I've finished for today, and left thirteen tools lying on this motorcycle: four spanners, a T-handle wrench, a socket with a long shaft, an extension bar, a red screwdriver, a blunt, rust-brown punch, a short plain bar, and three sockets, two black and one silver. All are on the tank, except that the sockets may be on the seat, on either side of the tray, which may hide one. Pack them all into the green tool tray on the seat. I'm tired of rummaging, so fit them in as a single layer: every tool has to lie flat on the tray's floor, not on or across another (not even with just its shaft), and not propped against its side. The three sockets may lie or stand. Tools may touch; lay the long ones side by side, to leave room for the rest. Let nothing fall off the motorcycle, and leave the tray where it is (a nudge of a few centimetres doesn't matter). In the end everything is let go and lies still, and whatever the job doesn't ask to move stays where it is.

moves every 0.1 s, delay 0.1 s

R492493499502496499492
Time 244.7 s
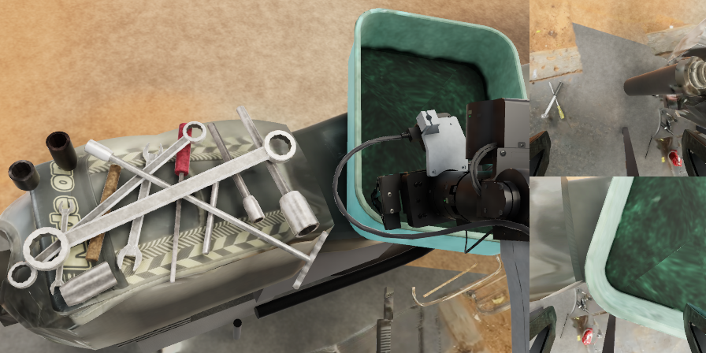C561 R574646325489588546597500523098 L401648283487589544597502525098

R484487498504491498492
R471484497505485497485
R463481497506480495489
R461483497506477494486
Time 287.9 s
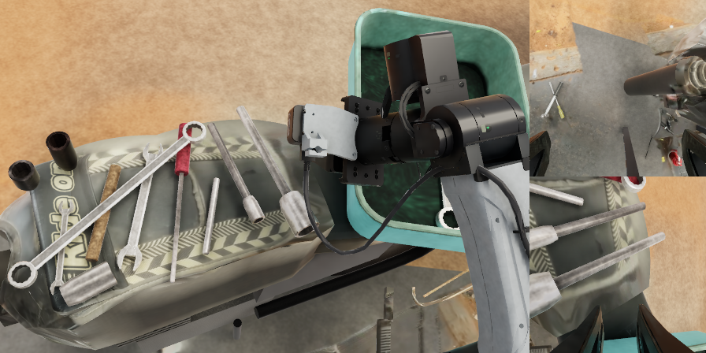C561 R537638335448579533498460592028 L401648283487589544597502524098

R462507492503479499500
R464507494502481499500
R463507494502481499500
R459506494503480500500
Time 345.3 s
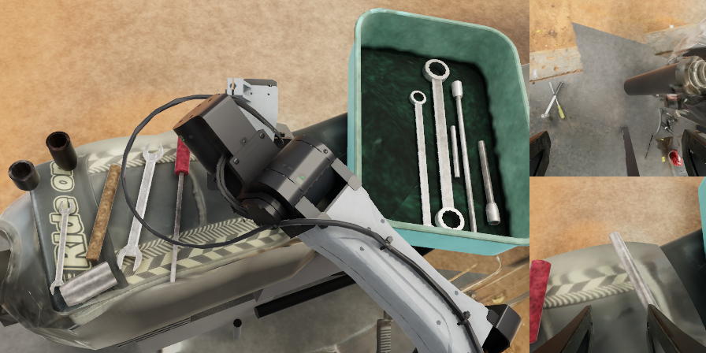C561 R516645339502571571600495503042 L401648283487589544597502524098

R470489494507504504500
R477489495506504504500
R482489496505504504500
R484489497505504503500
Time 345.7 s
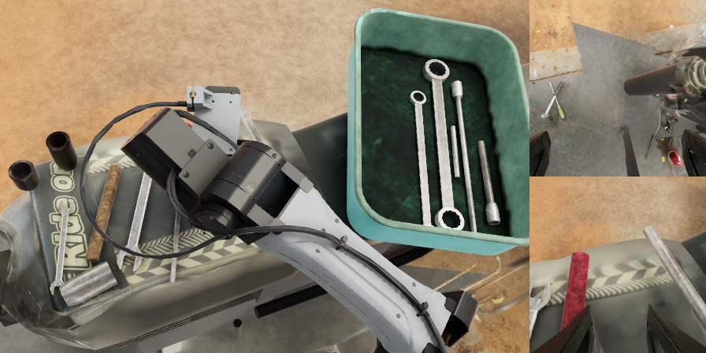C561 R506645337502570572600495502042 L401648283487589544597502524098

R486490497505503503500
R488491497505503503500
R490491496505503503500
R491490497505503503500
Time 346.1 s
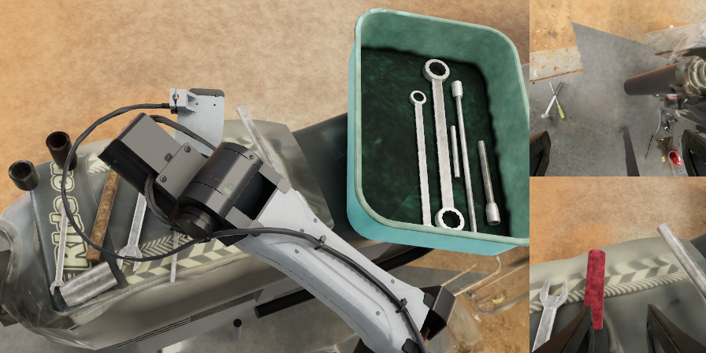C561 R502646336502569572600496501042 L401648283487589544597502524098

R490490497504502502500
R490491497504502502500
R492491497504502503500
R496491497504502503500
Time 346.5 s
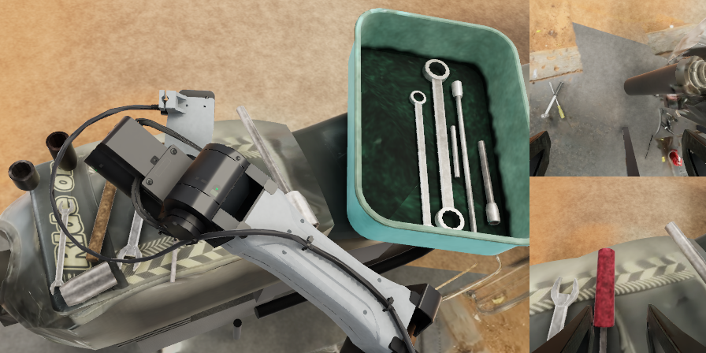C561 R499646336502569572600496501042 L401648283487589544597502524098

R499489498504503502500
R499489498504502502500
R498490499504502503500
R498491498504502502500
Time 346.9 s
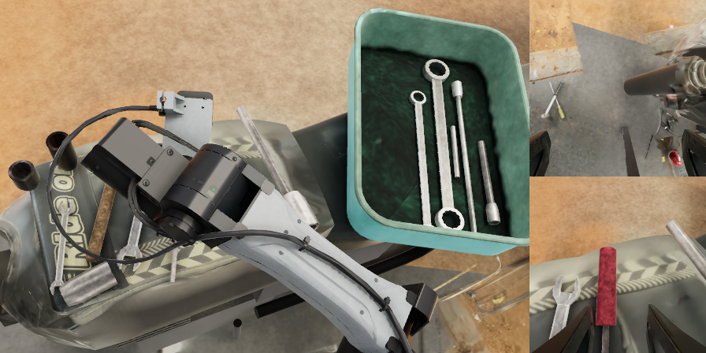C561 R499646335502569572600496501042 L401648283487589544597502524098

R498491499504502502500
R499492500503501502500
R501497500
hold
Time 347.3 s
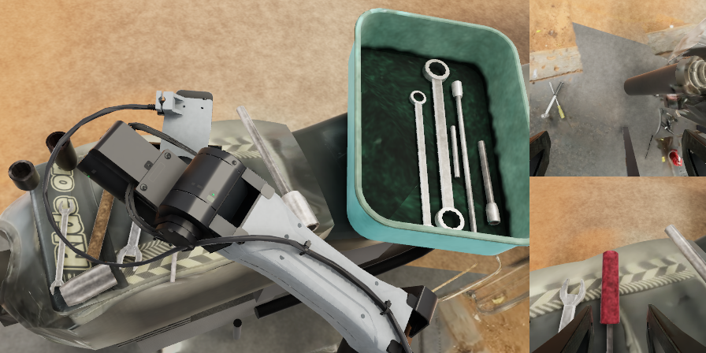C561 R498644335502567575600498499042 L401648283487589544597502524098

hold
R497508503
R494517506
R497526504
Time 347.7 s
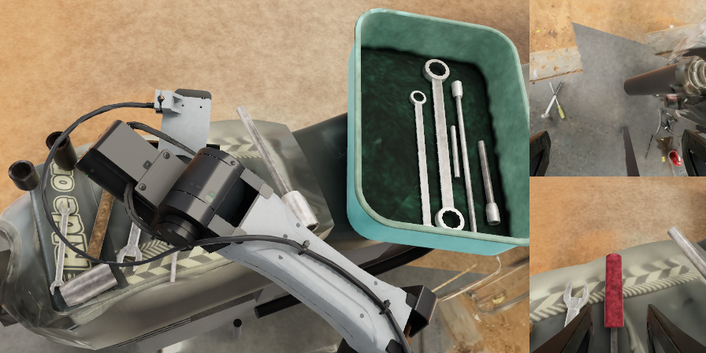C561 R496644336501566575600500499042 L401648283487589544597502524098

R501527502
R505520499
R508510498
R509502497
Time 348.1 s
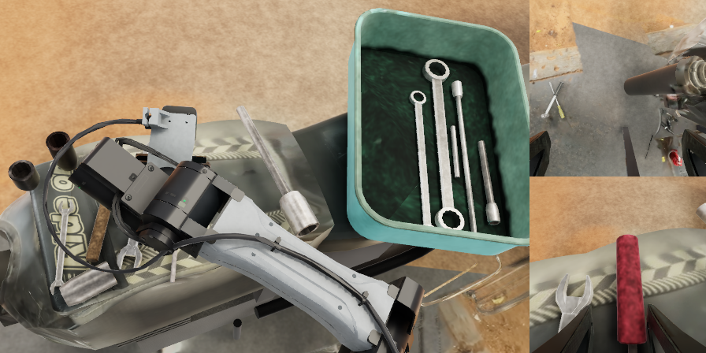C561 R494655337503567575600497499042 L401648283487589544597502524098

R509504497
R508504497
R508503497
R507503498498500498460
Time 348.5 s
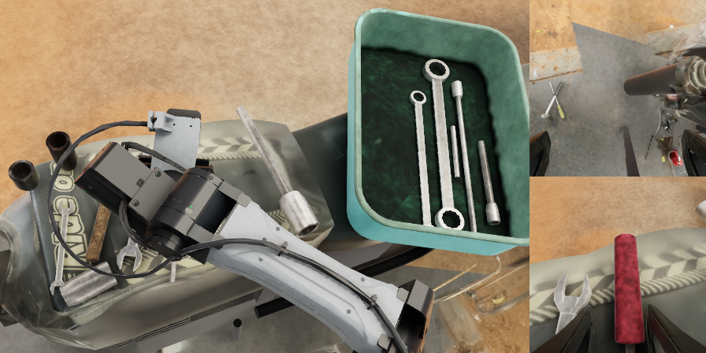C561 R494656337501565576600500499042 L401648283487589544597502524098

R507503498498500498460
R507503498498500498481
R507503498498500498481
R506503497498500498481
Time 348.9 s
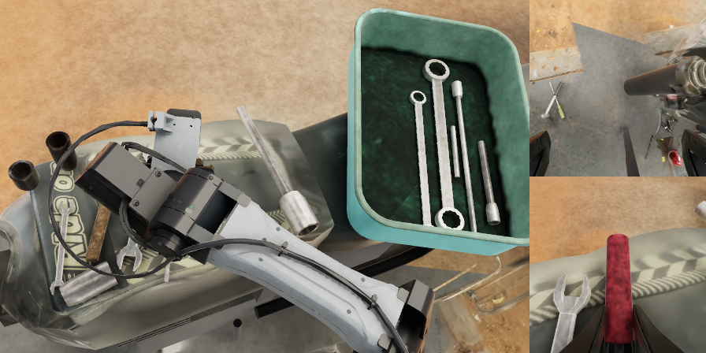C561 R494656337501565576600500499020 L401648283487589544597502524098

R504496498
R502489498
R499475499
R494463502501499504490
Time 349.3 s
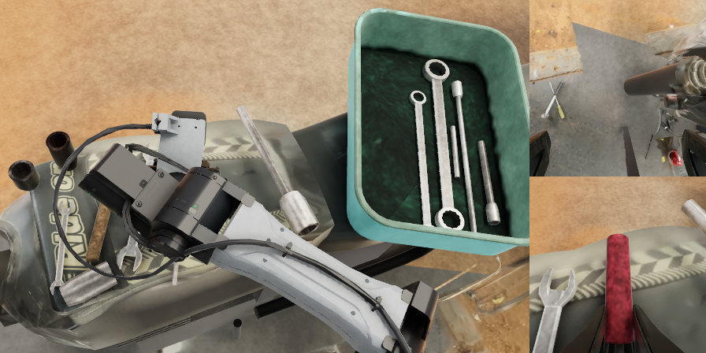C561 R498654336505567574600495499020 L401648283487589544597502524098

R501456504503499505490
R511456503503499504490
R515467503503500503490
R513479505503500502490
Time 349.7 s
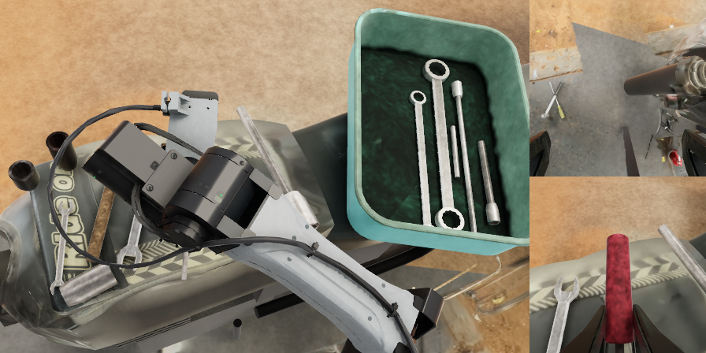C561 R500641334502567574600498499020 L401648283487589544597502524098

R512487503
R512486501
R513484500
R513485500
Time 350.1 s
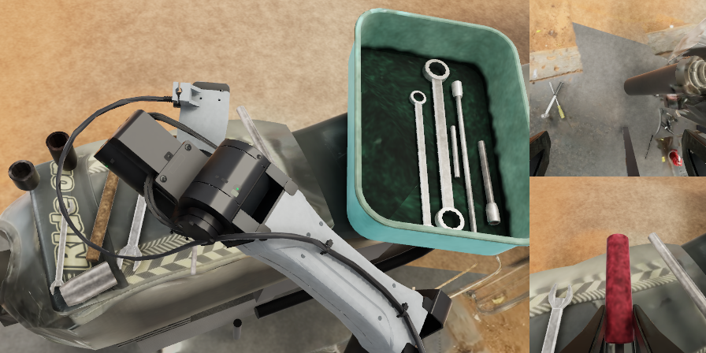C561 R503639335503567575600497499020 L401648283487589544597502524098

R512486500
R512487500
R510488500
R508489500
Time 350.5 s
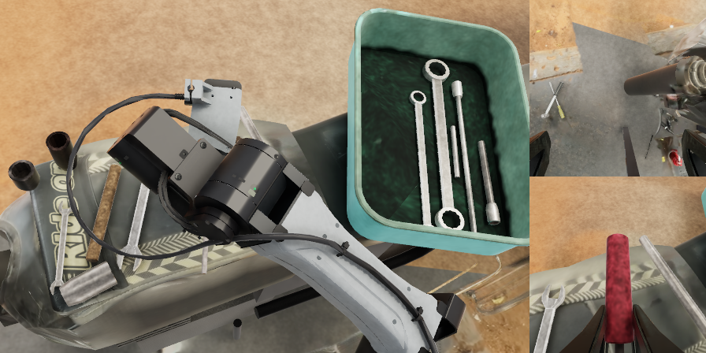C561 R506638335503566575600497499020 L401648283487589544597502524098

R505490501
R504491501
R504491502
R504491502
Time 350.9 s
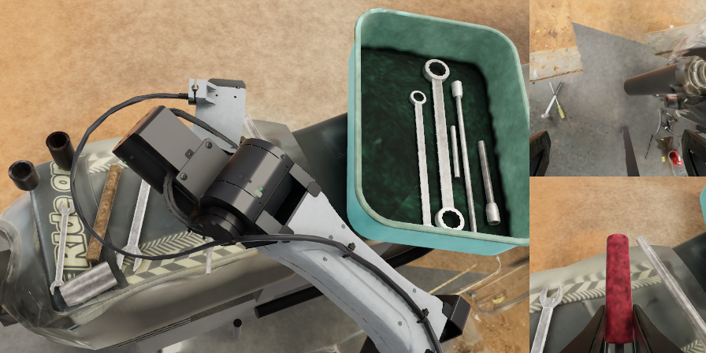C561 R507637335503566575600497499020 L401648283487589544597502524098

R503492501
R501492500
R500495500
R499497501
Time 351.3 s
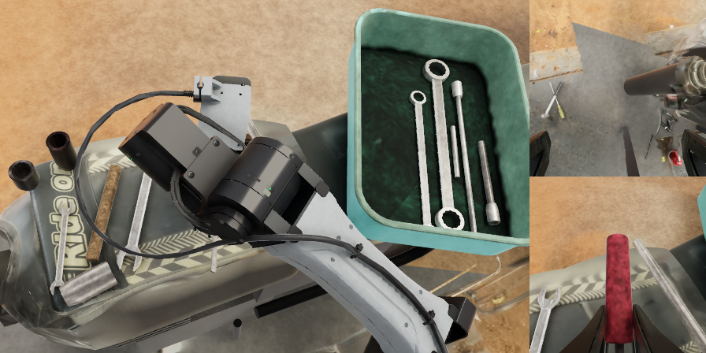C561 R508636335502566575600497499020 L401648283487589544597502524098

R499497501
R499498501
R499498501
R500498501
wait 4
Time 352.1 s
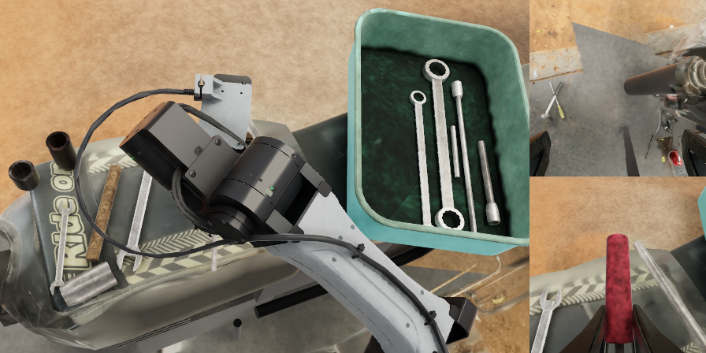C561 R508635335502566575600498499020 L401648283487589544597502524098

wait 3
R511501504
R522502509
R537506511
R542510511497500497490
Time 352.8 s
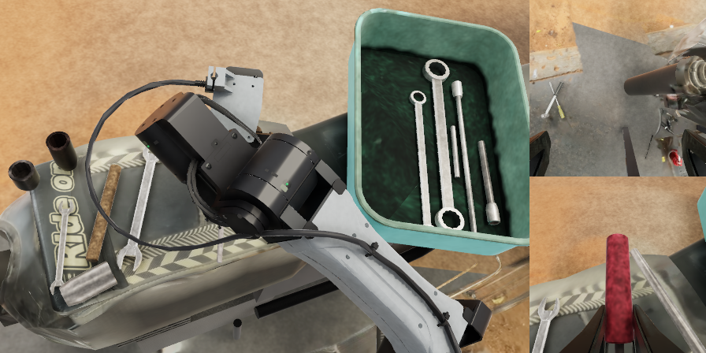C561 R512634338500564577600502498021 L401648283487589544597502524098

R536513508496499496490
R533516509496498495490
R532518510496497495490
R533518510495498495490
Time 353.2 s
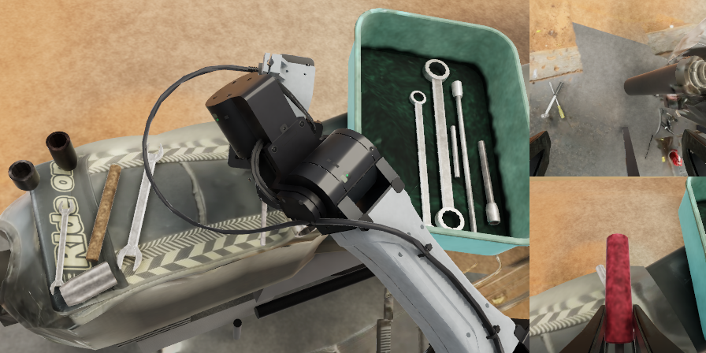C561 R525633344502563578600503495021 L401648283487589544597502524098

R534517510495498496490
R534516511496497497490
R532517510496497497490
R532518509495497496490
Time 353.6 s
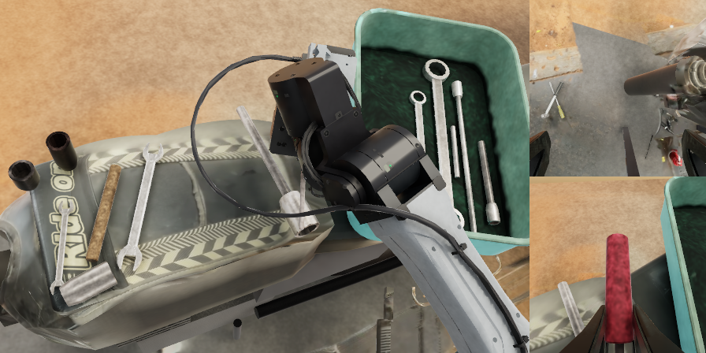C561 R539634349505562578600502492021 L401648283487589544597502524098

R531519510495497497490
R530519510495497497490
R530519510495496498490
R530518511495496498490
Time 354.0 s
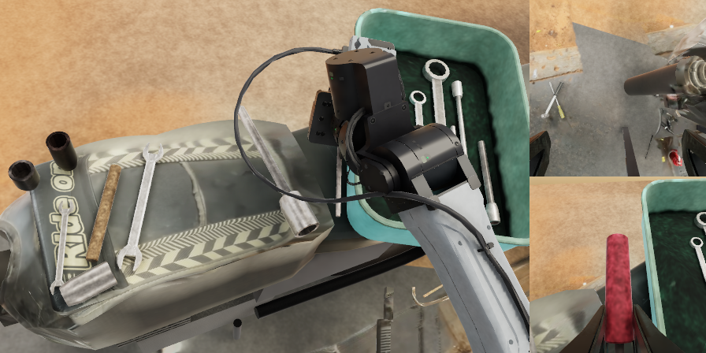C561 R551636354507562578600501490021 L401648283487589544597502524098

R529518510495496499490
R528519511495496499490
R529519511496496499490
R527519511496496499490
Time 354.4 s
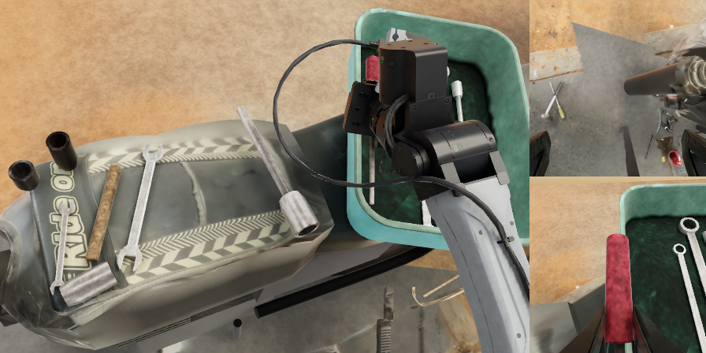C561 R564637360509562578599500488021 L401648283487589544597502524098

R528521511495496500490
R528523512495496500490
R526526513495496500490
R520540513494495500490
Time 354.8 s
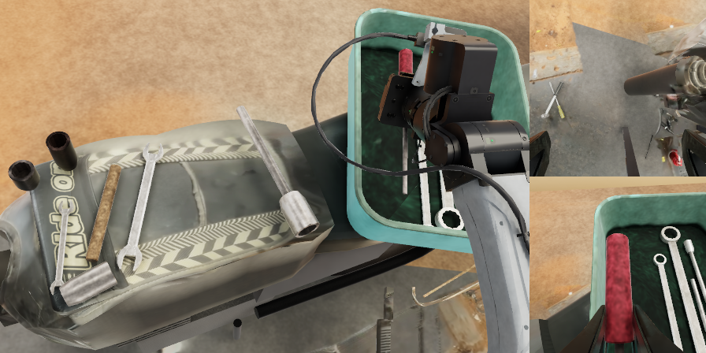C561 R577636364511560579599500486021 L401648283487589544597502524098

R517551514493495501490
R513557511491496501490
R507559507492496502490
R502563506493496502490
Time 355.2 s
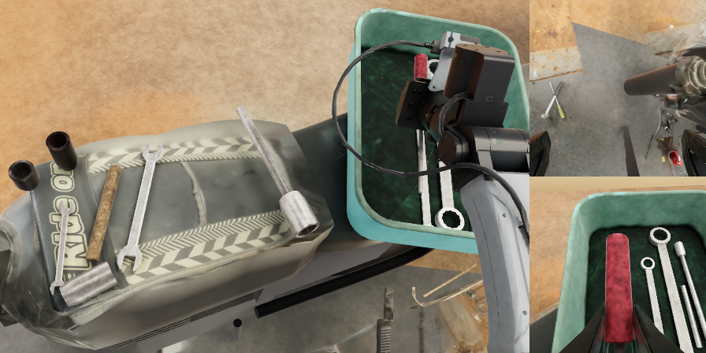C561 R586644368512559580599499486021 L401648283487589544597502524098

R500564502492497502490
R498562499492497502490
R496560498494497502490
R495558496494497502490
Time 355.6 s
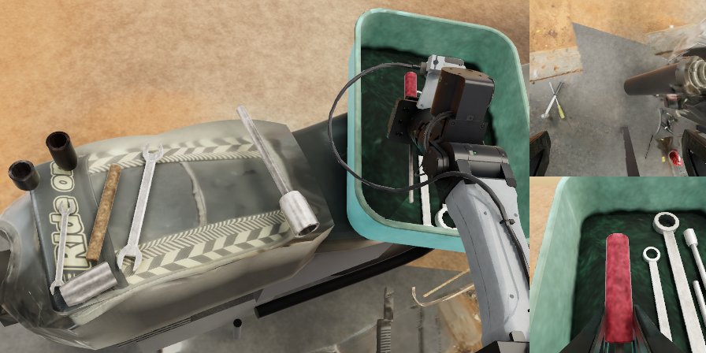C561 R587659370511560579599499487021 L401648283487589544597502524098

R495554494493498502490
R496546495494498502490
R496542496495498502490
R496540495494498502490
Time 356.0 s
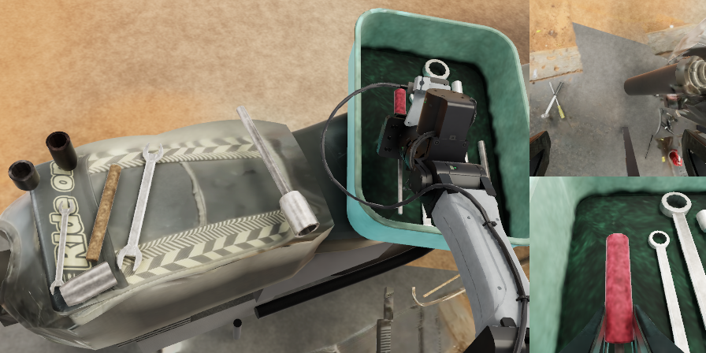C561 R587669370511560579599499488021 L401648283487589544597502524098

R495536495493498502490
R495534495494498502490
R496534496494498502490
R496537495493498502490
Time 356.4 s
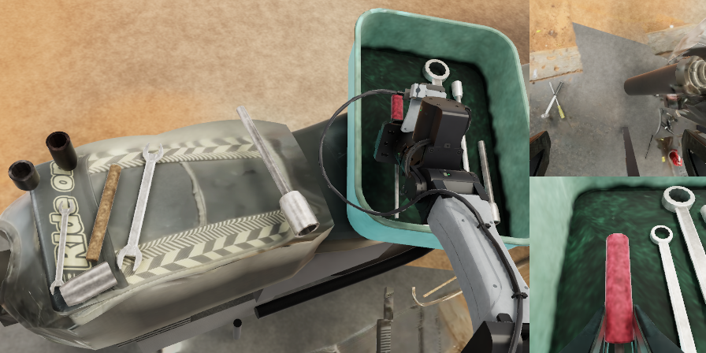C561 R587673370511560580599499488021 L401648283487589544597502524098

R495536496493498502490
R495536496493498502490
R495537495492498502490
R495535495492498502490
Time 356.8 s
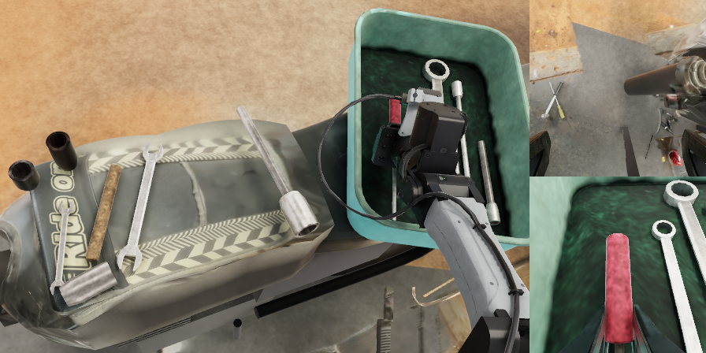C561 R587675370510560580599499488021 L401648283487589544597502524098

R495531495493498502490
R495528495493498502490
R495528495493498502490
R495527495493498502490
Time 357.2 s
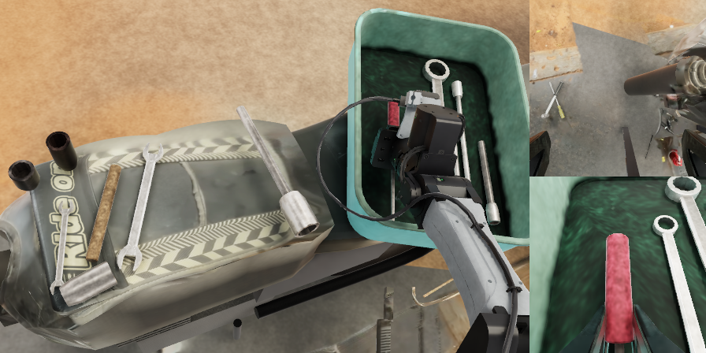C561 R587677370510560579599499488021 L401648283487589544597502524098

R495527495493498502490
R496523496494498501490
R497514498497499501490
R498505499
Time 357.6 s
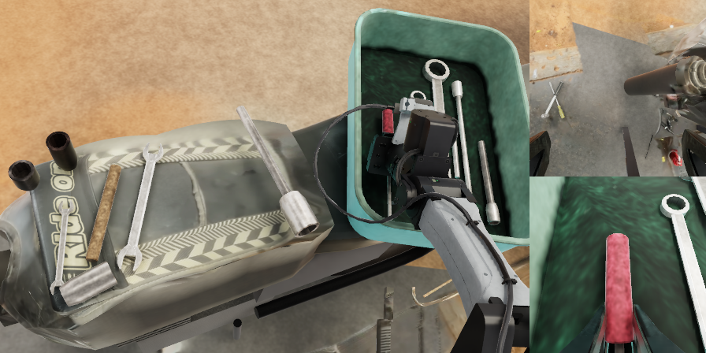C561 R587683369509564576599499489021 L401648283487589544597502524098

hold
hold
hold
R499501500
R500502500
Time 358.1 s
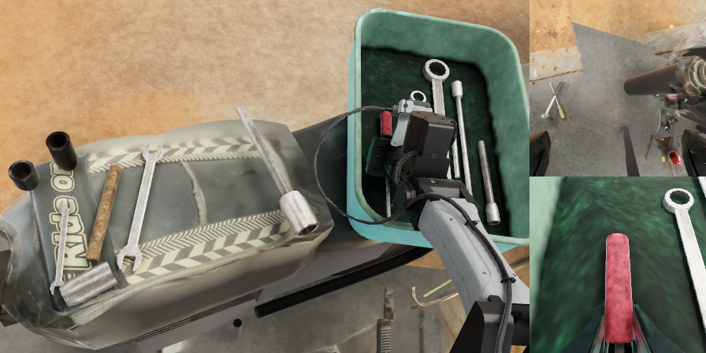C561 R586684369509565576599499489021 L401648283487589544597502524098

R500502500500500500514
R500501500500500500512
R500501500500500500509
hold
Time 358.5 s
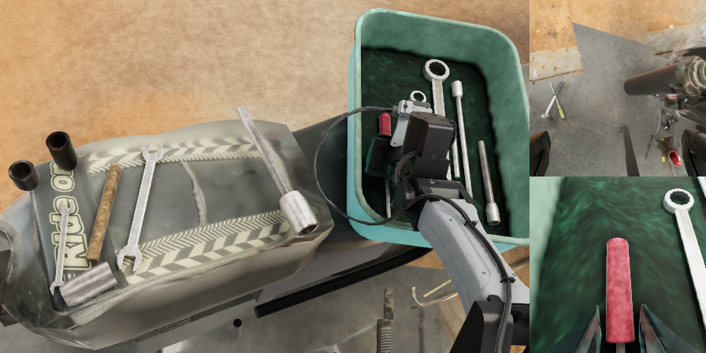C561 R586684369509564576599500489032 L401648283487589544597502524098

hold
hold
R500489498
R500477497
R499454496
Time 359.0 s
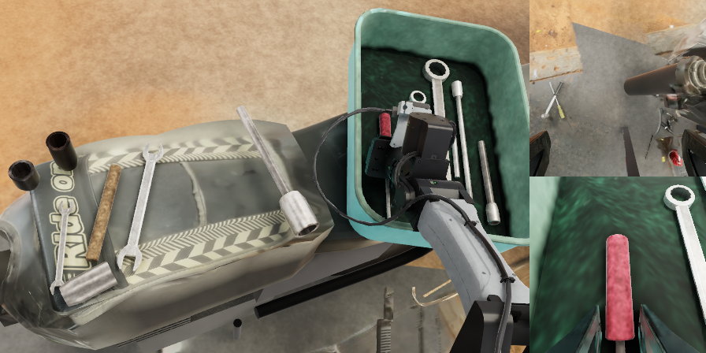C561 R586685368508566575599499489031 L401648283487589544597502524098

R499431498504500500500
R499412500508499499500
R500426503510500499500
R499429500509499499500
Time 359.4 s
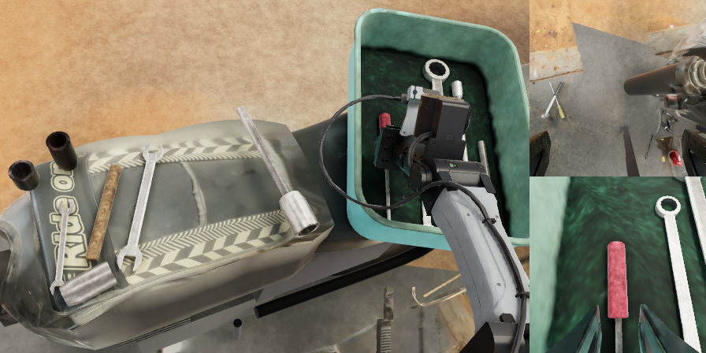C561 R586672366508569572599499489031 L401648283487589544597502524098

R490435492505498500506
R481426489506497500506
R471432488508497499508
R465442485509498499505
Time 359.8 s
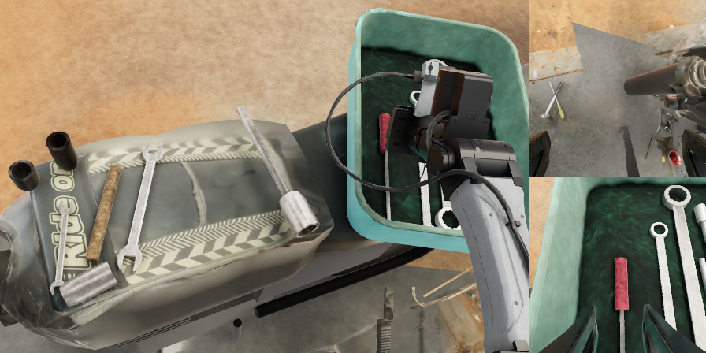C561 R583657363506570571600499492038 L401648283487589544597502524098

R467453483507500500500
R468462482506501500505
R468466482506502501505
R467469481506502501500
